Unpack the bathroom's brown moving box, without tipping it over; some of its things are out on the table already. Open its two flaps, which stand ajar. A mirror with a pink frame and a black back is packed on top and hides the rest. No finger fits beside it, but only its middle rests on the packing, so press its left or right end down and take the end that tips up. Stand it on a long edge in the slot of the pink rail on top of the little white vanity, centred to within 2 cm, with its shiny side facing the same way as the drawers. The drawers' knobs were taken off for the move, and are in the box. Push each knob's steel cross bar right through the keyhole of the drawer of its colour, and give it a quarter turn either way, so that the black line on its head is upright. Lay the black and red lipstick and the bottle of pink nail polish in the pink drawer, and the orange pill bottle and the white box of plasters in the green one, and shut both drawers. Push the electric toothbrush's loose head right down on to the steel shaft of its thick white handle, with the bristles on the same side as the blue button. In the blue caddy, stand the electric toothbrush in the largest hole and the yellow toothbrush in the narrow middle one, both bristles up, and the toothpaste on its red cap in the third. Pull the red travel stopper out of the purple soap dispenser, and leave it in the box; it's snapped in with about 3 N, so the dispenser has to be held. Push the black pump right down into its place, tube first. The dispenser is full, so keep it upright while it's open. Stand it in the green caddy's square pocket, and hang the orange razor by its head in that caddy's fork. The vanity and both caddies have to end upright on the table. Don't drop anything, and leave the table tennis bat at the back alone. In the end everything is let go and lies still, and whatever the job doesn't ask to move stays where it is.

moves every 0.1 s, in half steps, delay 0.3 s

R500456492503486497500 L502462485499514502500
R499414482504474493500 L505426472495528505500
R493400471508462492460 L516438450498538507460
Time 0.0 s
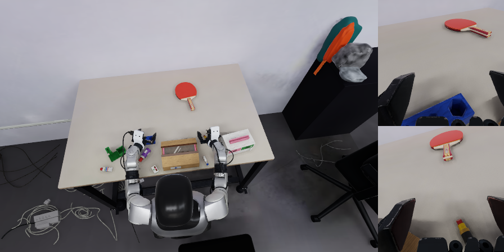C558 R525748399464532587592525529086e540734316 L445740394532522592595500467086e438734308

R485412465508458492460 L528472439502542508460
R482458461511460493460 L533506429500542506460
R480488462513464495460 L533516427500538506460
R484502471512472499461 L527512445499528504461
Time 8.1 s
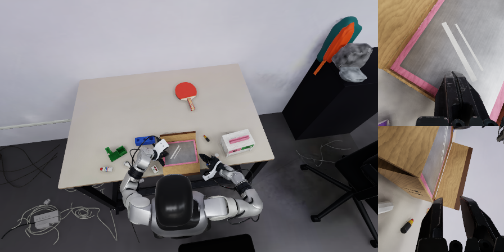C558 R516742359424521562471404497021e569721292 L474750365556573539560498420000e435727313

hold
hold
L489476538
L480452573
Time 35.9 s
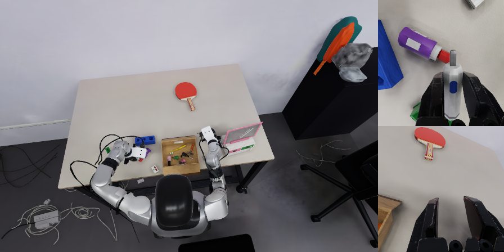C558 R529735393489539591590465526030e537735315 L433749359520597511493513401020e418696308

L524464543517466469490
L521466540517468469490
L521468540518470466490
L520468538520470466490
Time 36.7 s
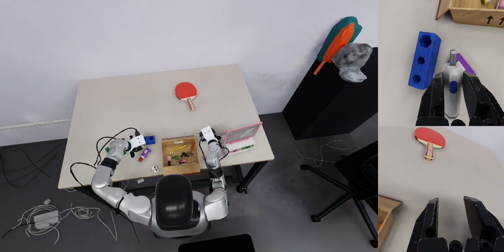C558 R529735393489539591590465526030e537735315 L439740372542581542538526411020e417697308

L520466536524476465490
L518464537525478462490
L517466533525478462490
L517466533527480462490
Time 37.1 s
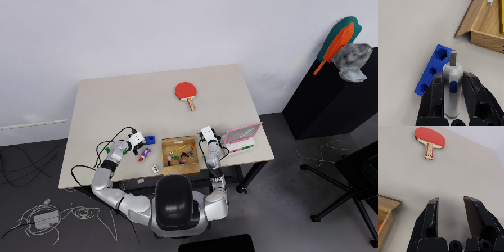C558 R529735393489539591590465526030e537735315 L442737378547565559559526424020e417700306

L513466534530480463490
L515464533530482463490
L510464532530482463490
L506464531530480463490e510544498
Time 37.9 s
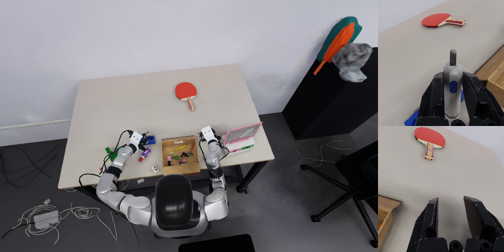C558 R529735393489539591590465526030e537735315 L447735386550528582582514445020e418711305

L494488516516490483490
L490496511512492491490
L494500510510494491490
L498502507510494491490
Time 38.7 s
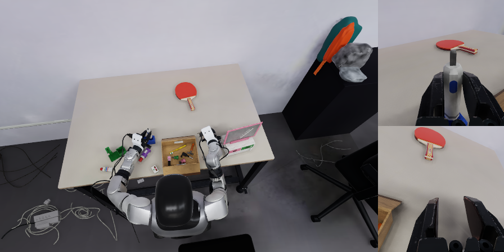C558 R529735393489539591590465526030e537735315 L448735391541501591591502459020e424722307

L500490500
L500490500
L500490500
L500492500
L500494500
L500496500
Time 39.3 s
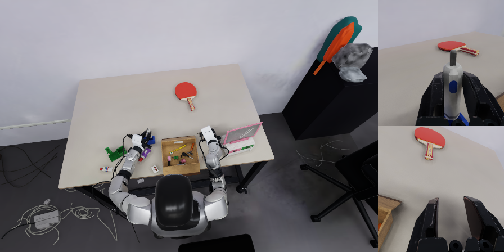C558 R529735393489539591590465526030e537735315 L447735392540500592592502460020e425723307

hold
hold
hold
hold
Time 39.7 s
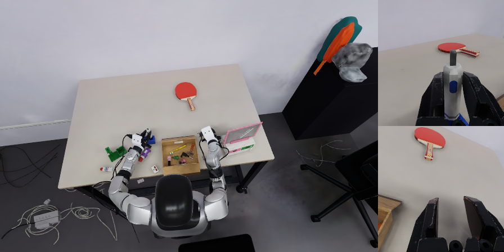C558 R529735393489539591590465526030e537735315 L447735392540499592592502460020e425723307

L500502500
L502506500
L502510500500500498490
L500514500
L500518500
L500518500
L500518500
L500518498
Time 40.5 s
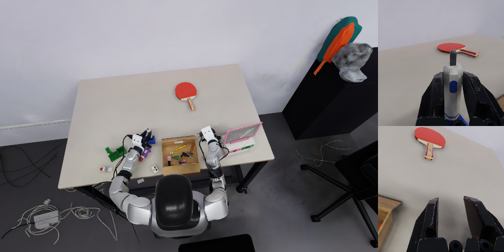C558 R529735393489539591590465526030e537735315 L448735392540498592592502460020e426724307

L500520498
L500520500
L500522500
L500524500
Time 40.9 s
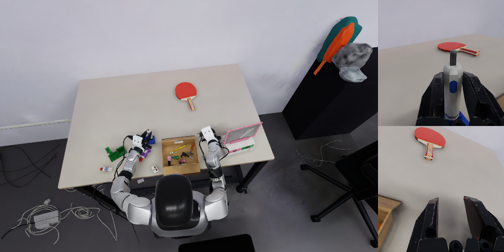C558 R529735393489539591590465526030e537735315 L447737392540498592592502460020e427725307

L501518498
L501520498
L501522498
L502522500
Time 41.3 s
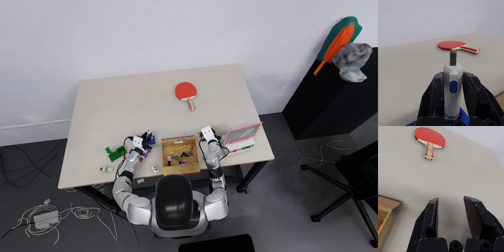C558 R529735393489539591590465526030e537735315 L447740392539497592592501461020e429726308

L502528500494500501490
L500500500500500500490
L500500500
L502496500
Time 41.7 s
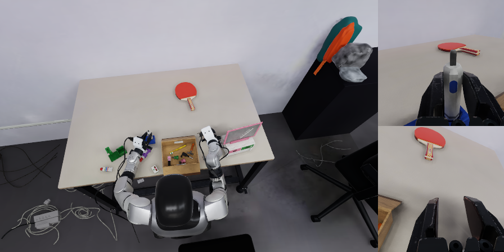C558 R529735393489539591590465526030e537735315 L447741392540495592592502461020e430727308

L502504500
L502504500
L504504499492500502490
L505502497488502501490
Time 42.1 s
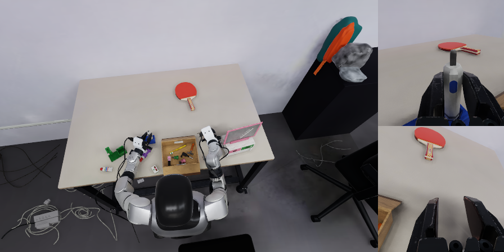C558 R529735393489539591590465526030e537735315 L447741392539495592592502461020e430727308

L510506498490502501490
L508512498494502500490
L506516499
L504516499
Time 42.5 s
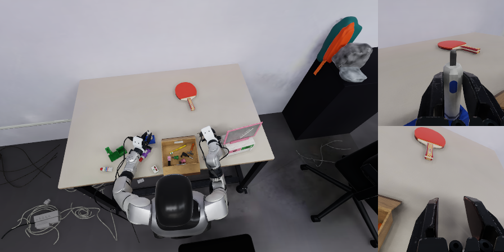C558 R529735393489539591590465526030e537735315 L447740392540498592592502460020e428726308

L504518499
L506516499
L504518499
L506518499
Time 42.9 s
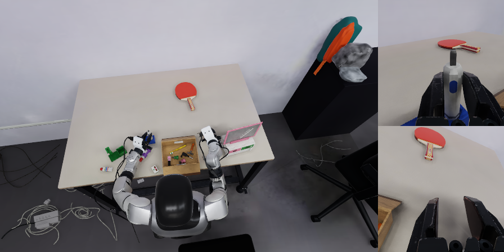C558 R529735393489539591590465526030e537735315 L447741392540499592592502460020e429726308

L504522499
L504520499
L503522497
L503520497
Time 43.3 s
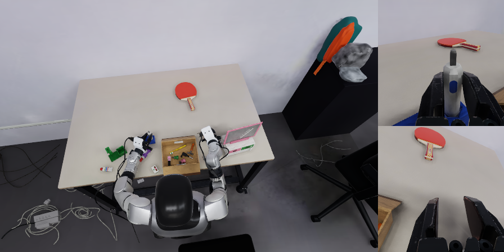C558 R529735393489539591590465526030e537735315 L447743392540499592592501460020e430727308

L504520499
L502522500
L502516500
L504508499
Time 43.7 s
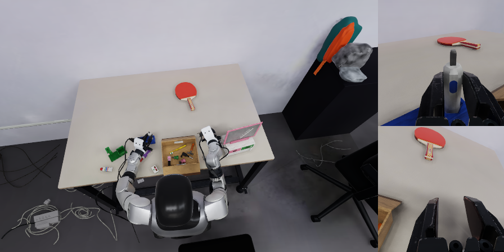C558 R529735393489539591590465526030e537735315 L447745392540499592592501460020e431728309

L504506499
L504506499
L504506499
L504508499
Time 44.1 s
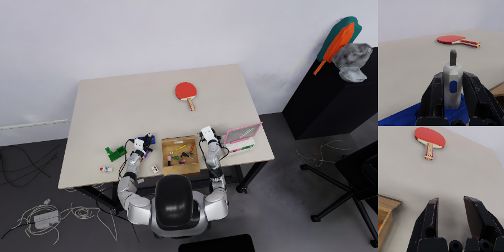C558 R529735393489539591590465526030e537735315 L447746392540499592592501460020e432729309

L504506499
L502506500
L502506500
L502506500
L502506500
L502504500
L502504500
L502504500
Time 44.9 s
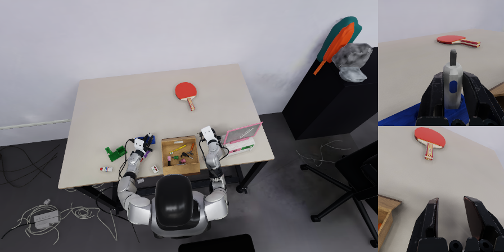C558 R529735393489539591590465526030e537735315 L448746392540499592592501460020e432729309

L502504500
L502504500
L500500500
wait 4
L500500500500500500514
L500502500500500500513
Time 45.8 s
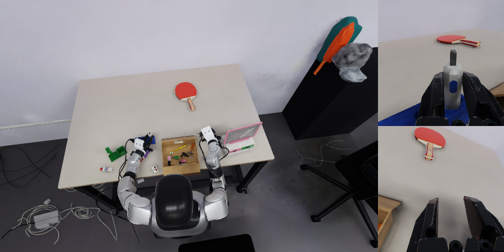C558 R529735393489539591590465526030e537735315 L448746392540499592592501460020e432729309

L500500500502500500510
L494488501506498500500
L494488501506498500500
L496492501
L491488482
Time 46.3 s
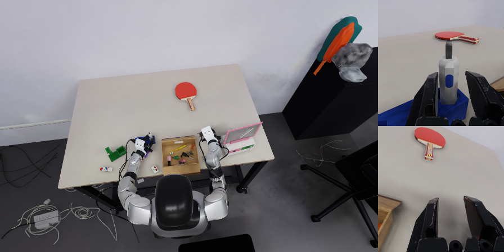C558 R529735393489539591590465526030e537735315 L448748391541501591591500459031e433729309

L484486463
L511470456492510502491
L545460459485518504491
L575464479477524506495
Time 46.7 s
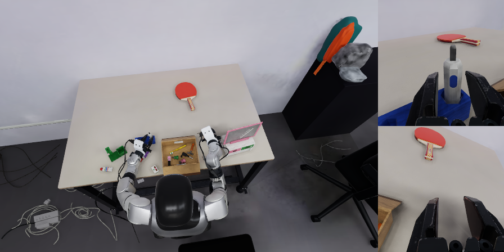C558 R529735393489539591590465526030e537735315 L446747389540500592592502460031e430728308

L589478494471526507500
L569488503477520506500
L561492503473518507500
L563490502470520510500
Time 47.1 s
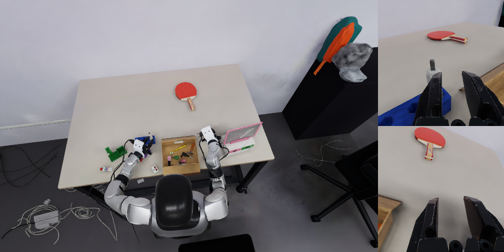C558 R529735393489539591590465526030e537735315 L455740384550511586586501449023e422721304

L565490502466524511500
L559500495464522511500
L547508492461522510500
L537510491460520512500
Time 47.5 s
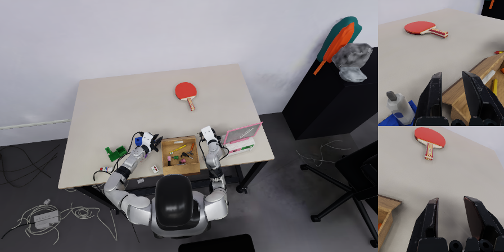C558 R529735393489539591590465526030e537735315 L466736386559528576579498439023e423715310

L528514489460518514500
L523518486461518516500
L516528481466520521500
L511532481471520524500
